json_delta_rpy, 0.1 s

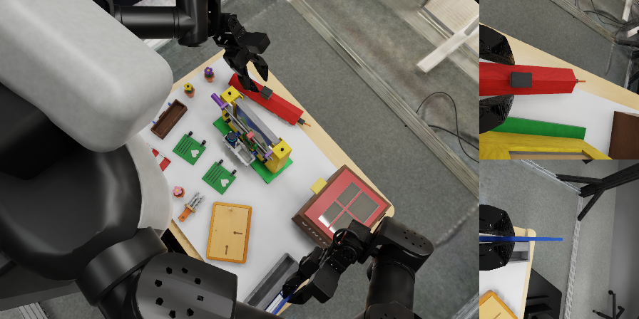R 144 -394 188, -68 -12 -72, -17 99 0, 6. L 487 124 93, 17 -55 -82, -95 -30 0, 41. Camera 117 -236 1142, 15 19 -97, 78 -62 0

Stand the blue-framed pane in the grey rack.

{"right": {"position": {"x": 0.9, "y": -0.1, "z": -0.9}, "rotation": {"roll": -0.1, "pitch": 0.1, "yaw": -0.1}, "grip": 0.00}}
